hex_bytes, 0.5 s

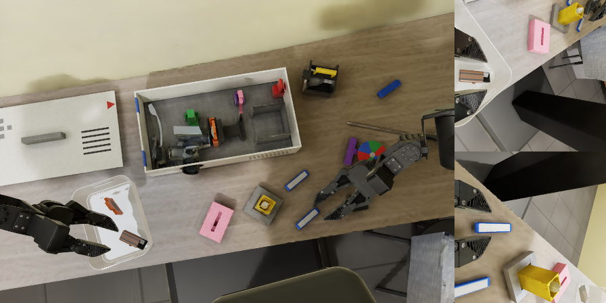R 227 963 24, -63 58 -52, -64 -1 77, 33. L -252 852 -41, 60 76 -24, -36 -1 -93, 38. Camera 990, 0 99 17, 100 0 0

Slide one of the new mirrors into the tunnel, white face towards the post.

8047F8867800800800B488EF8006E78017FE7FEA4E
